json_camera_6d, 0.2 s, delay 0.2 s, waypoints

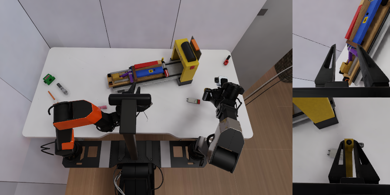R 314 -38 894, -9 -43 90, 98 10 14, 15. L -45 -53 835, 25 -83 50, 46 56 69, 36. Camera 896, 2 -46 -89
{"right": {"position": [0.314, -0.038, 0.894], "rotation": [0.150, -0.900, -0.410, 0.985, 0.098, 0.145], "gripper": 0.015}, "left": {"position": [-0.045, -0.053, 0.835], "rotation": [0.855, -0.059, -0.515, 0.457, 0.556, 0.695], "gripper": 0.036}}

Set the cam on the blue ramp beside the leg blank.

{"right": {"position": [0.291, -0.010, 0.847], "rotation": [0.058, -0.899, -0.435, 0.997, 0.034, 0.064], "gripper": 0.000}, "left": {"position": [-0.007, -0.054, 0.844], "rotation": [0.887, 0.090, -0.452, 0.337, 0.544, 0.769], "gripper": 0.035}}
